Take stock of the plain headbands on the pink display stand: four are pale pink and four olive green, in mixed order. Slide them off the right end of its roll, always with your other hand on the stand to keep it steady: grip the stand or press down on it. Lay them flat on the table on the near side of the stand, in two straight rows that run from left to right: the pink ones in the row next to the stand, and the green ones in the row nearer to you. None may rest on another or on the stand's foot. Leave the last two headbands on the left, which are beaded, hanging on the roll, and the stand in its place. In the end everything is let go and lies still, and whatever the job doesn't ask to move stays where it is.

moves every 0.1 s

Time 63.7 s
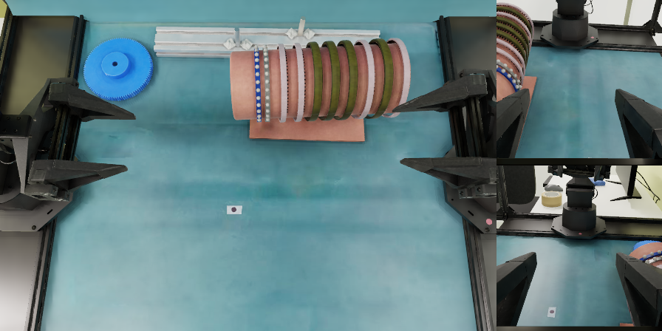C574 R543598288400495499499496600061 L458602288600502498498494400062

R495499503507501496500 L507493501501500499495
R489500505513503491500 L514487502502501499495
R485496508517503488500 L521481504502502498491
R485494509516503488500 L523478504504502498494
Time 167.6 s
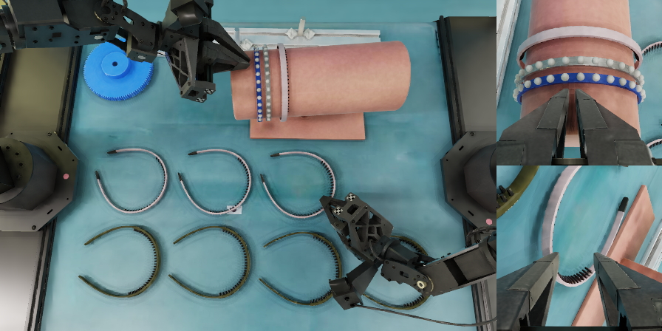C574 R532662277445562557455421542026 L494621328585553505506499400000

R503502496490501493500 L497512498498500503500
R504501494491500493500 L497512498498500503500
R505501493490500492500 L497513498499501504500
R504500493491500494500 L497512499499501503500
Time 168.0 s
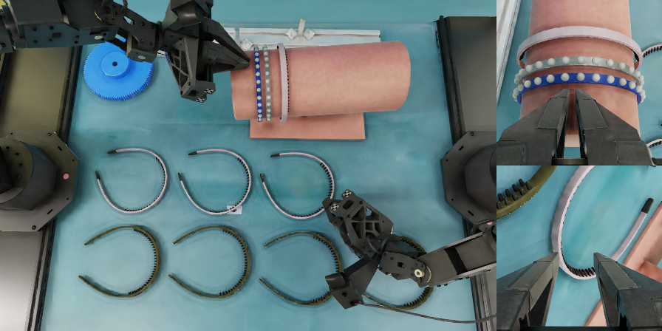C574 R534664276452571551448430549026 L494621328585553505506499400000

R502499495494500497500 L497512499499501503500
R500498497496500499500 L497513499499501503500
R498497498 L497512499499500503500
R498497498 L497512499499500503500
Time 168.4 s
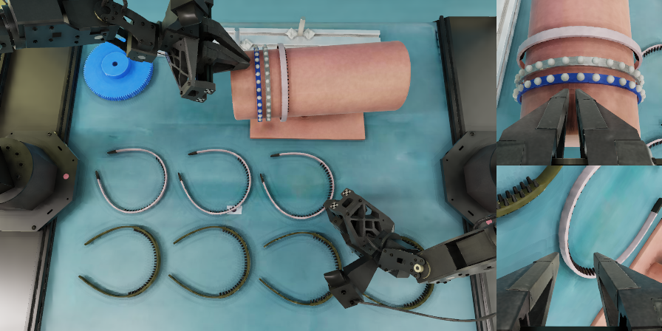C574 R535664275455575548446434552026 L494621328585553505506499400000

R498497498 L497512499499500503500
R498497498 L497512499499501503500
R499498498 L497512499499501503500
R499498499 L497512498499500503500
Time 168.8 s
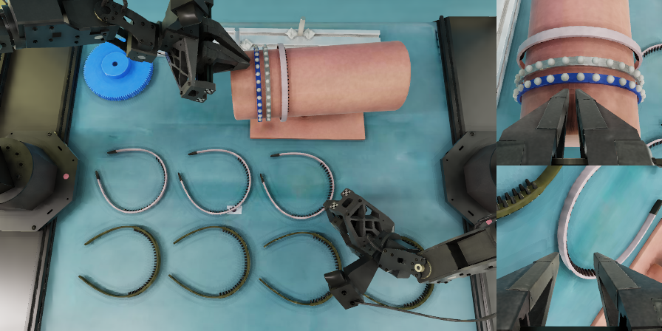C574 R534664275455575547446434553026 L494621328585553505506499400000

L497512499499500503500
L497512499499500503500
L497512498499501503500
L497512499499500503500
L497512499499500503500
R502488498501495495500 L497512499499500503500
R505476496501490489500 L497512498499501503500
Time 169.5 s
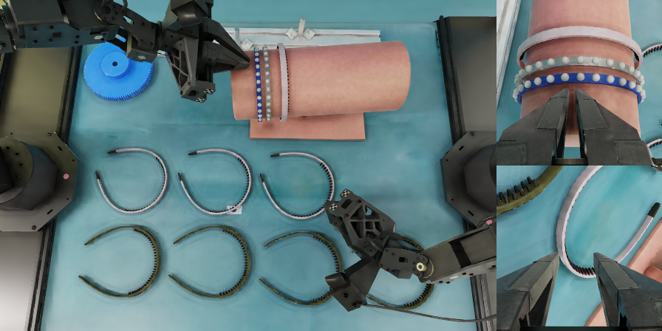C574 R535661274455577546440436549026 L494621328585553505506499400000

R503474499501488486500 L497512499499501503500
R500479503500489485500 L497512499499500503500
R496480511500489484500 L497512499499500503500
R492478518500489484500 L497512499499500503500
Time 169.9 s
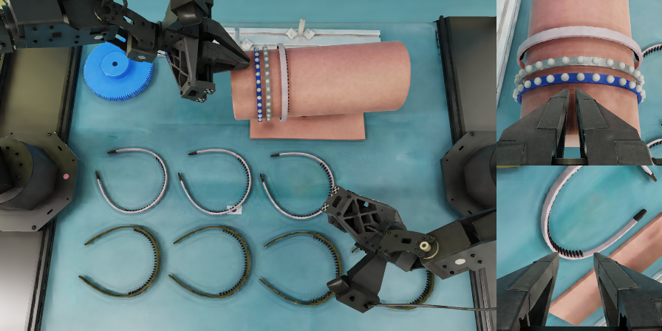C574 R534652277464584541421449535026 L494621328585553505506499400000

R487473527500489485500 L497512499499500503500
R484469534500489485500 L497512499499500503500
R480464539500489485500 L497512499499500503500
R478462542499490485500 L497512499499501503500
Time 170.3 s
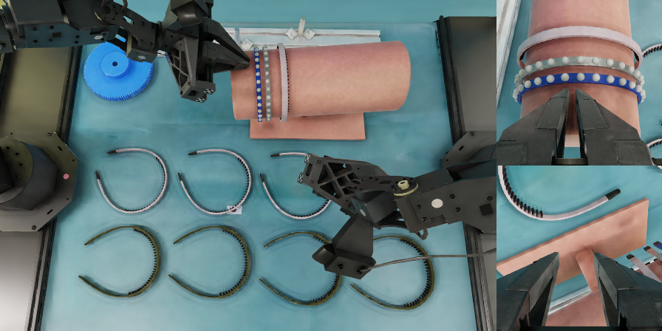C574 R528640290475589538408466520026 L494621328585553505506499400000

R478461543499490485500 L497512498499501503500
R478463544500489484500 L497512499499500503500
R477464543500488484500 L497512499499500503500
R477464543500488484500 L497512499499500503500
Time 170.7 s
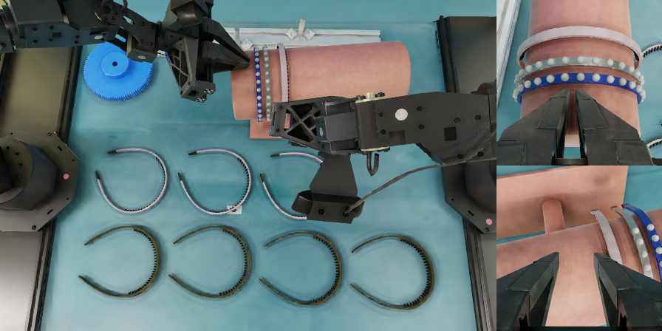C574 R519626306487592537401485504026 L494621328585553505506499400000

R477463543500489484500 L497512499499500503500
R477463543500489484500 L497512499499500503500
R485477527500493490500 L497512499499500503500
R494492510499497496500 L497512498499501503500
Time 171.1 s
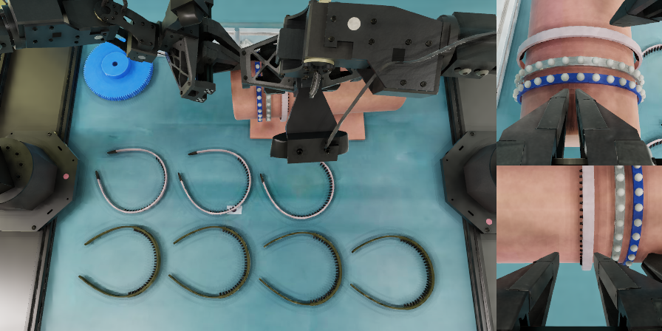C574 R513615319498593537400500494026 L494621328585553505506499400000

R497500499 L497512499499500503500
R498502497 L497512498498500503500
R498502498 L497512499499500503500
R498502498 L497512499499501503500
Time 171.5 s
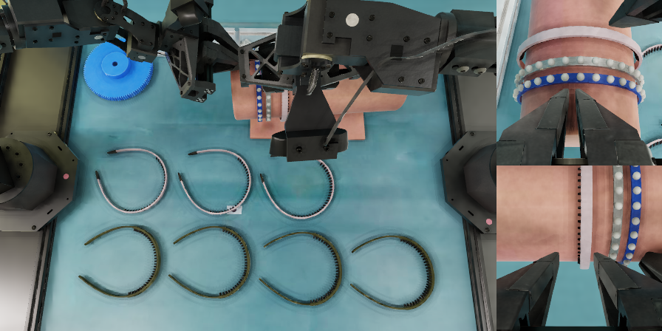C574 R512614320498593536400501493026 L494621328585553505506499400000

R498501498 L497512499499501503500
R499501498 L496512499499500503500
L497512499499500503500
L496512499499500503500
L497512499499500503500
L496513499499500504500
L497512498499501503500
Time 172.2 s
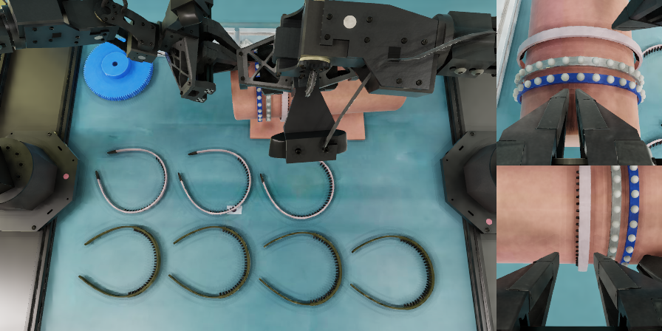C574 R512615319498593536400501493026 L494621328585553505506499400000

L497513499499501503500
L497513499499501503500
L497512499499500503500
R500509505 L497512499499500503500
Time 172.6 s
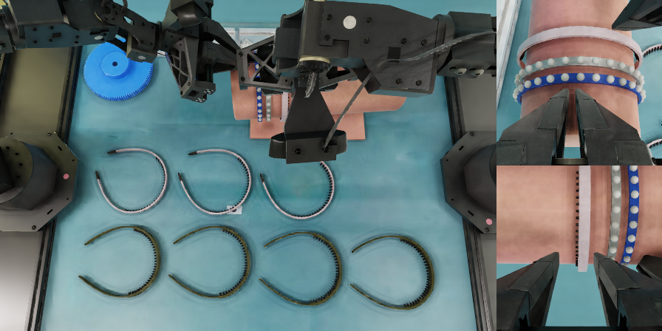C574 R512615319498593536400501492026 L494621328585553505506500400000

R499518509501501500500 L497512498498500503500
R500525511 L497512499499501503500
R503528513 L496512498499501503500
R504520511 L497512499499500503500
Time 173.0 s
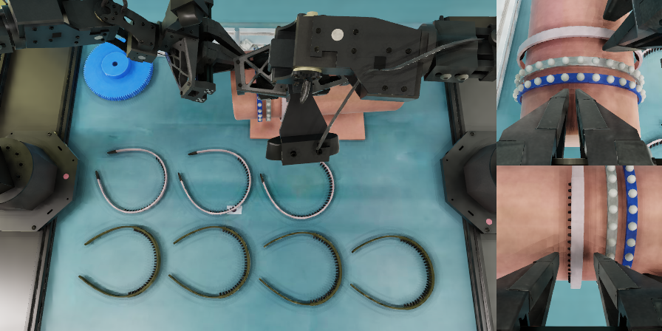C574 R510620320497593536400500491026 L494621328585553505506500400000

R505511507 L497512499498500503500
R505506505 L497512499498500503500
R504505503 L497512499499500503500
R504505503 L497512499499500503500
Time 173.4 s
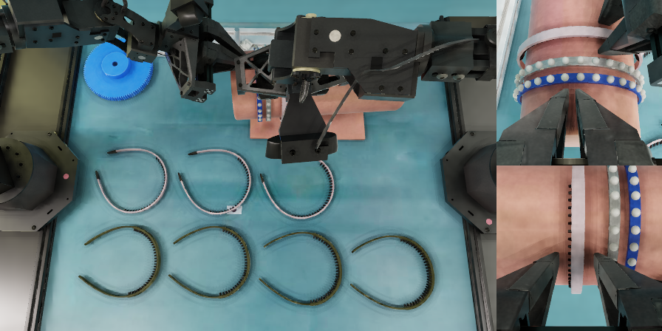C574 R511622321497593536400500491026 L494621328585553505506500400000

R505505504 L496512499499500503500
R503503503 L497512498499501503500
R503502503 L497513498499501504500
R503503503 L497512499498500503500
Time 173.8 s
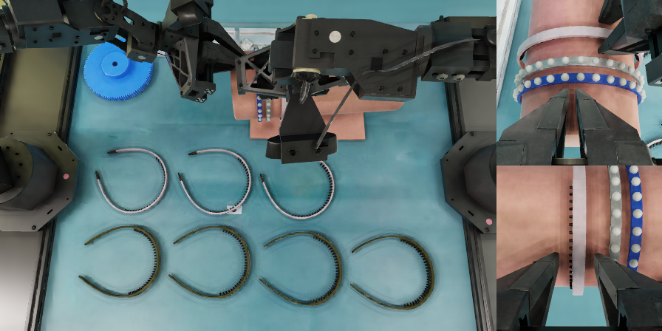C574 R511622321497593536400500492026 L494621328585553505506499400000

R503503503 L497512498499501503500
R502502503500501499474 L497512499499501503500
R502502503500501499474 L497512499499501503500
R502501502500501499487 L497512499499501503500
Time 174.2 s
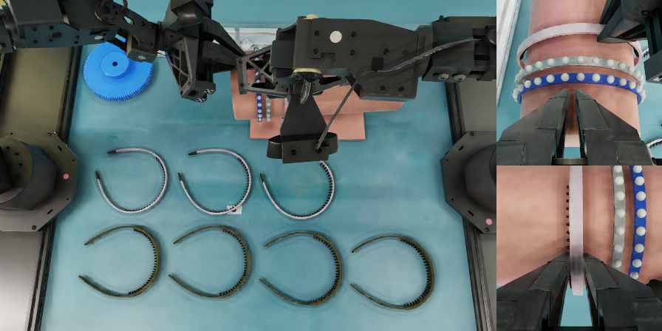C574 R511622322498593537400501492008 L494621328585553505506499400000

R502501502499501499493 L497512499499501503500
R501501501499501499493 L497512499499500503500
R501501502500501500493 L497512499499500503500
R508497502 L497512499499500503500
R517494502 L497512498499501503500
R528493502 L497512498499501503500
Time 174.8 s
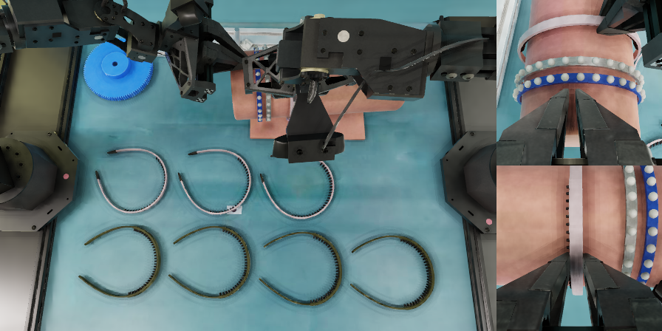C574 R515622322499593536400502493008 L494621328585553505506499400000

R536494503 L497512499499500503500
R539494503 L496512499499500503500
R540495502 L497512499499500503500
R540496501 L497512499499501503500
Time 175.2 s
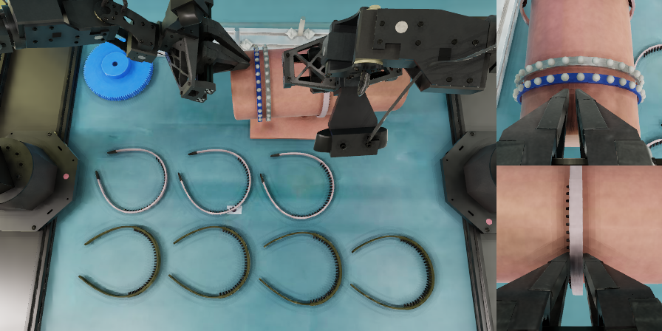C574 R527622323500593536400502494008 L494621328585553505506499400000

R540497501 L497512498499501503500
R539497501 L497512499499500503500
R540497501 L496512499499500503500
R540498501 L496512499499500503500
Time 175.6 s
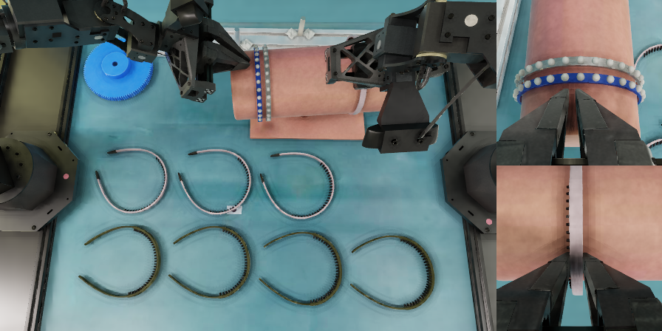C574 R542621324499593536400501494008 L494621328585553505506499400000

R539498501 L496512498499501503500
R539499502 L496512498499501503500
R540500502 L496512499499500504500
R539500502 L497513499498500504500
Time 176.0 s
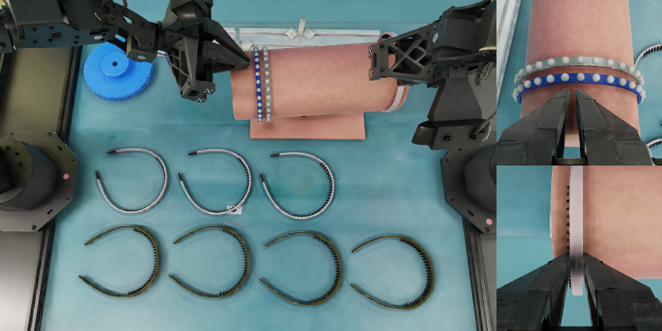C574 R558620325498593536400500494008 L494621328585553505506499400000

R539500502 L497513499499501503500
R535501497 L497513499500501503500
R532501492500500500493 L497512499499501503500
R523501482500500501493 L497513499499501503500
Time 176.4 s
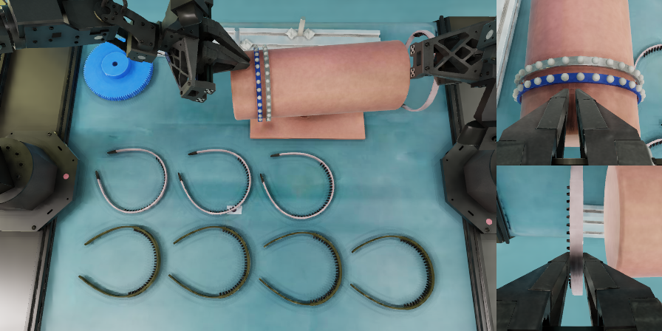C574 R571619324497593537400498496008 L494621328585553505506499400000

R517501475500500502493 L497512499499501503500
R509502467500500504493 L497512499499500503500
R505503462500501505493 L497512499498500503500
R502504462500501506493 L497512499499500503500
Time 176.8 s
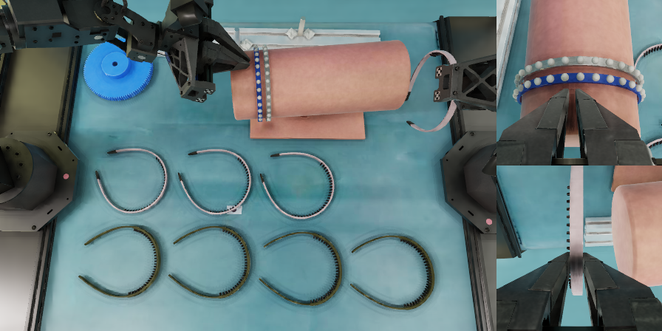C574 R575619315492592537400492499008 L494621328585553505506499400000

R502505463500501506493 L497512499499500503500
R501506466501502507494 L497512499499500503500
R501507468502503508493 L497512498499501503500
R500509470502503510493 L497512498499501503500
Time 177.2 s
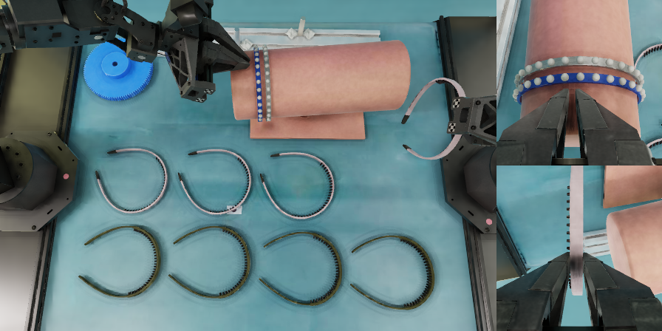C574 R576621303483591538402480505008 L494621328585553505506499400000

R500510472502504511493 L496512499498500503500
R499512475503504512493 L497512499498500503500
R498513477503505513493 L497512499499500503500
R498514479503505515493 L497512499499500503500
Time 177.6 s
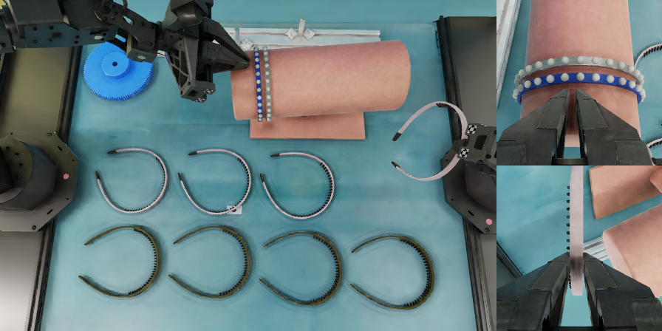C574 R576625293469586541409460515008 L494621328585553505506499400000

R497515481504506516493 L497512499499500503500
R497517482505506517493 L497512498499501503500
R496518484505506517493 L497512498499501503500
R496518484505507517494 L497513498498500504500
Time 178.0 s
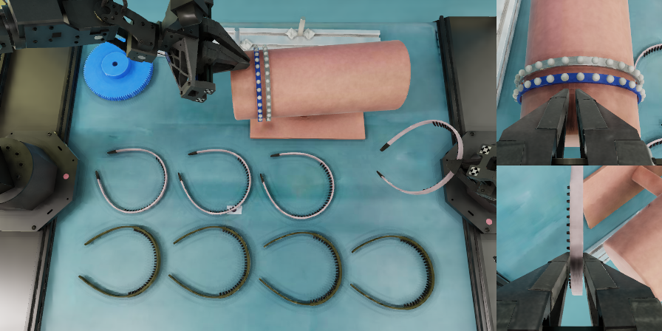C574 R576631287456577547424441525008 L494621328585553505506499400000

R496519485506507518493 L497512499498500503500
R496519485506507518493 L497512499499501503500
R496518485506507519494 L497513499499501503500
R496518486506508519494 L497512499499501503500
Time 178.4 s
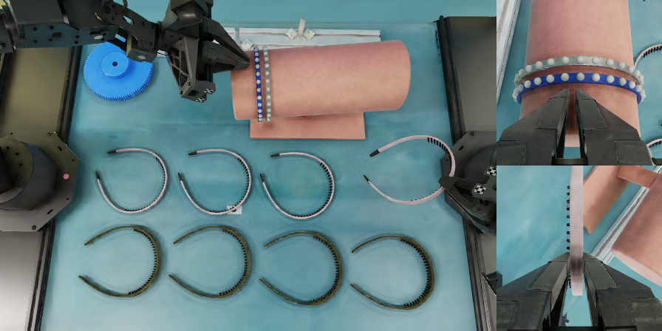C574 R575638282445564554444424533008 L494621328585553505506499400000

R496518486506507519493 L497512499499500503500
R496519487506506517494 L497512499499500503500
R496521489506505516494 L497512499499500503500
R495526495505503510493 L497512499499501503500
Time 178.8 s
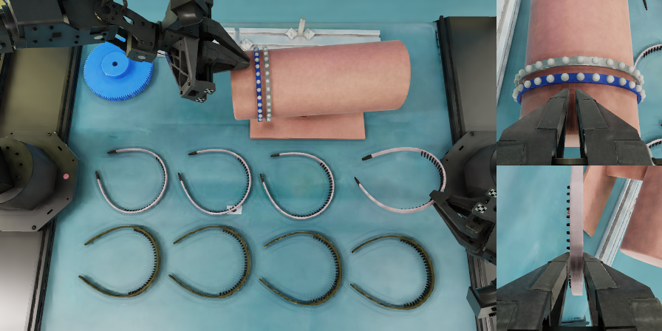C574 R574645278440551562463414535008 L494621328585553505506499400000

R494530501503501505494 L497512499499501503500
R495521503502499502494 L497512499499500503500
R498518503501499500494 L497512498499501503500
R500519502500499498494 L497512498499501503500
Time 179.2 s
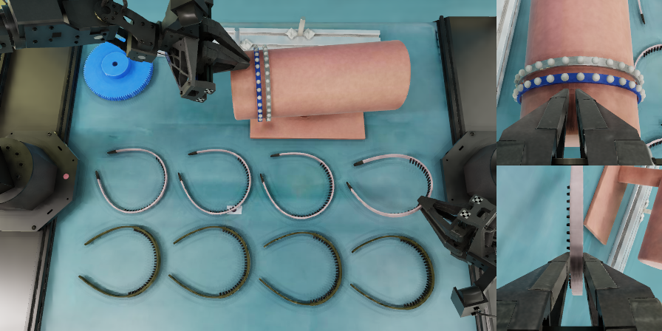C574 R573653277438549562466413535008 L494621328585553505506499400000

R501514502 L497512499499500503500
R503513501499500497493 L497512499499500503500
R503513500498500497493 L497512499499500503500
R504513501498501497493 L497512499499501503500
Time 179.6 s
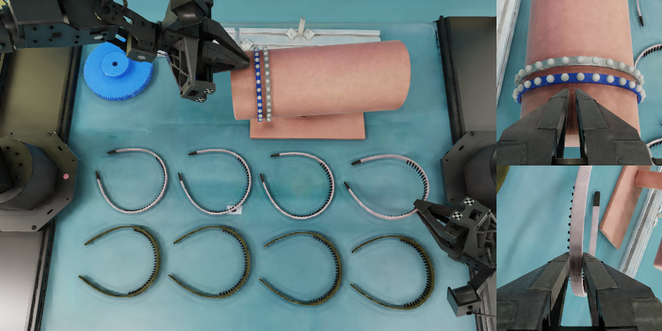C574 R573658276439553560463415538008 L494621328585553505506499400000

R503508501500501498520 L497513499499501503500
R502504503501500499520 L497512498499500503500
R501501504502500500514 L497512498499500503500
R501500503 L497512498499501503500
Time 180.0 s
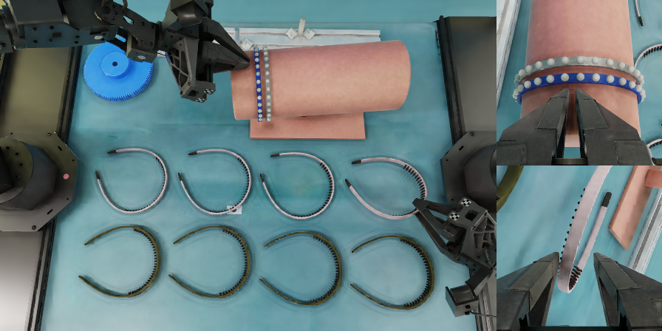C574 R574660276441555559462416539026 L494621328585553505506499400000

R501500504 L497513498499501504500
R501500504 L497512499499500503500
R500500503 L497512499499500503500
R502503500496500495500 L497512499499501503500
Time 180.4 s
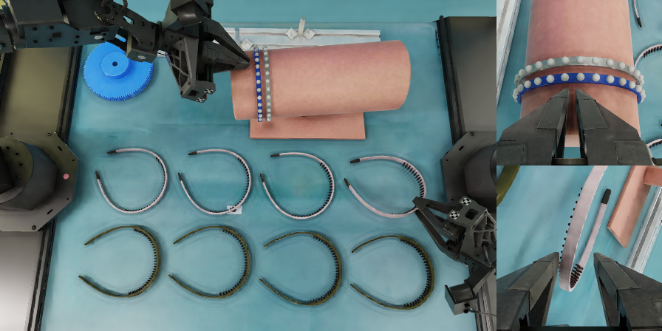C574 R574660276441555560461416538026 L494621328585553505506499400000

R504506497491500490500 L497512498499501503500
R503506497490500490500 L497512499499500503500
R504505495490501492500 L497512499499500503500
R505504495490501492500 L497512499499501503500
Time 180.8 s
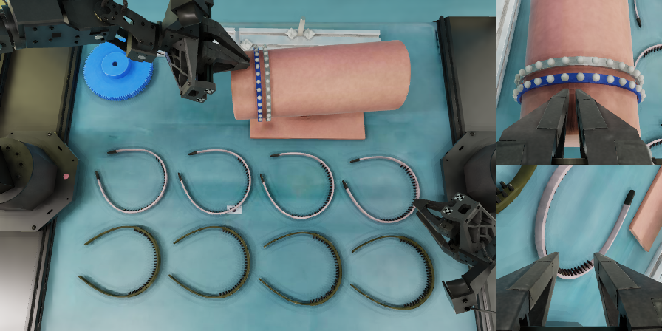C574 R575662276447565554454424546026 L494621328585553505506499400000

R506504493490500491500 L497512498499501503500
R505503494492500492500 L497512499499500503500
R503502496495499495500 L497512499499500503500
R501501497497500498500 L497512499499500503500
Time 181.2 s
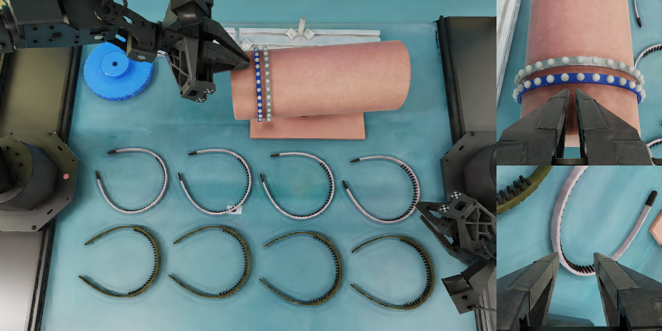C574 R577662274454574548447433552026 L494621328585553505506499400000

R500501498 L497512498499501503500
R499500498 L497512498499501503500
L497512499499501503500
R499500498 L497512499499500503500
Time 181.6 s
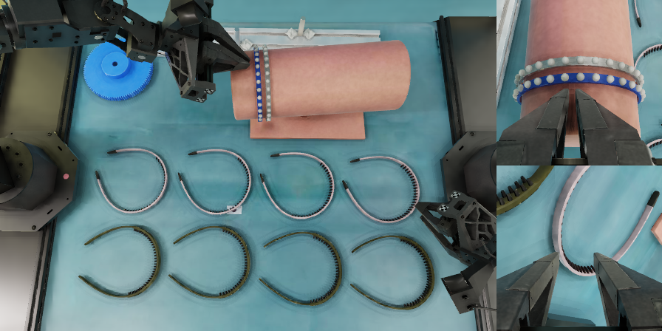C574 R577663274454575548447434553026 L494621328585553505506499400000

R500500498 L497512499499500503500
L497512499499500503500
L497512498499501503500
L497512498499501503500
L497512499499500503500
L497512499499500503500
L496513499498500503500
L497512498499501503500
R503487497 L496500499499500503500
R505474494 L496488499499500503500
R509459487500499501508 L489476499500501503516
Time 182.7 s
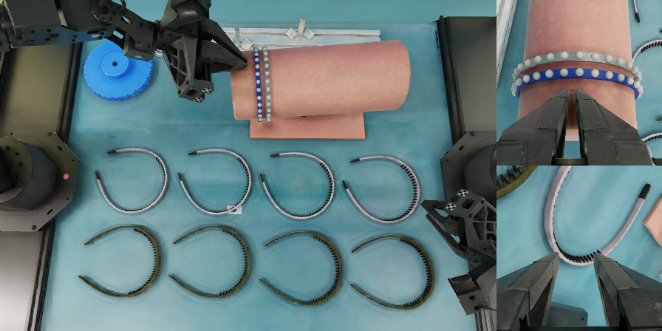C574 R578657274455575549447433552028 L493621327583556504507497400002

R512451482499499501508 L483464501501502501516
R514445480499500500514 L474451504502501498539
R515442479498500500510 L467446508503499497529
R510461485498500500505 L477459509503499497516
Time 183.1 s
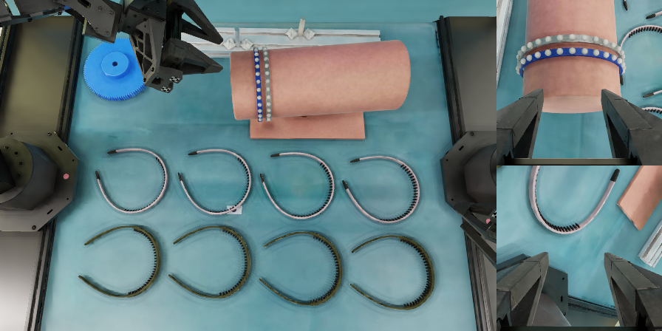C574 R583639269454574549447433552043 L483611326581559502504497400041

R505481491 L490474507502499497500
R501494494 L499484505501499497500
R499496494 L501486505501498497500
R499497494 L501486506502498497500
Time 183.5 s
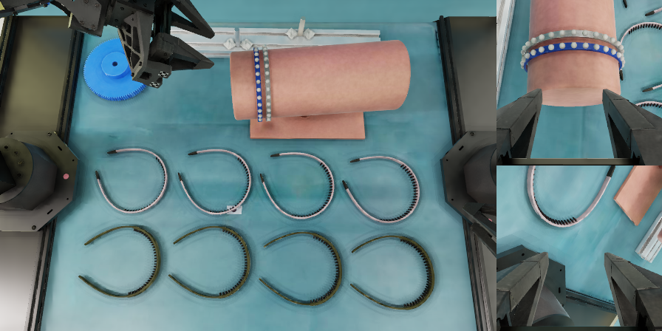C574 R584637268455575549447434553043 L482609326581559502504497400042

R499497494 L501485506502498496500
R499498496 L501488505501499497500
R499499497 L501493504
R499499498 L500497502
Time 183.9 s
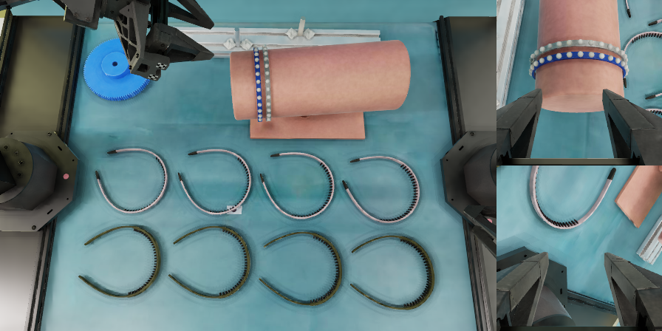C574 R584636267454575547447434553043 L482605327582557503505498400042

hold
hold
hold
hold
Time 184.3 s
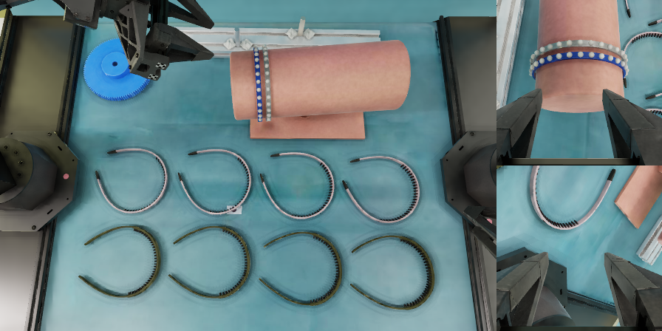C574 R584636267454575547447434553043 L482605327582556503505498400042

hold
hold
hold
hold
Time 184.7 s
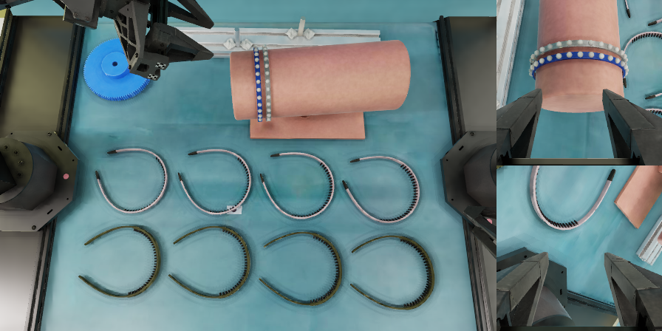C574 R584636267454575547447434553043 L482605327582556503505498400042

hold
hold
hold
hold
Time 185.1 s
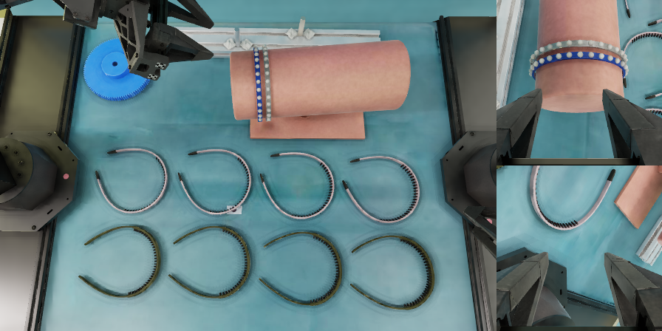C574 R584636267454575547447434553043 L482605327583556503505498400042

hold
hold
hold
hold
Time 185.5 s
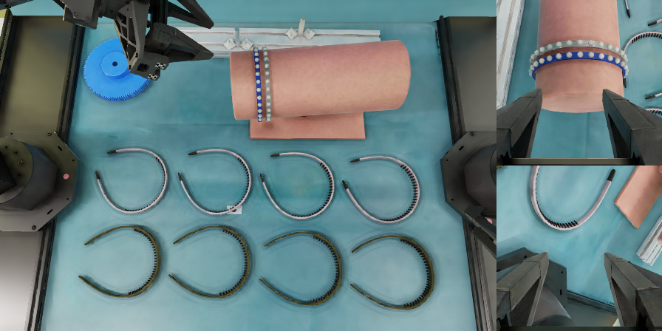C574 R584636267454575547447434553043 L482605327583556503505498400042

done
